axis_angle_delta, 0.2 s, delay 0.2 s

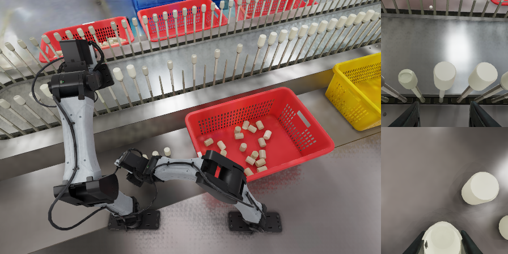R 179 254 46, 26 51 -82, 91 -42 3, 28. L 387 321 394, 75 23 -62, 34 -94 6, 43. Camera -116 -4 874, 54 3 -84, 2 -100 -2

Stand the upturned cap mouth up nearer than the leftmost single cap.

right position: -0.2 0.2 -1.9; rotation: 0.57 0.69 -0.44 1.3; gripper: 2.3
left position: 3.2 1.5 -2.8; rotation: 0.92 0.40 0.04 5.0; gripper: 4.3
